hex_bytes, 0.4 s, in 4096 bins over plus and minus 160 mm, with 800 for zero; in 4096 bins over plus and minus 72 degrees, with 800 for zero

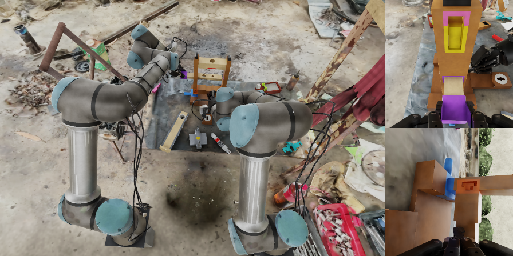R 118 948 837, -18 38 91, -5 -93 38, 0. L -33 829 885, 63 77 -2, -5 1 -100, 36. Camera 1015, 2 84 54, 100 -2 0

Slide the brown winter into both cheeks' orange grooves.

800800800800800800FFF7FE80B8167FA81C80CFF2
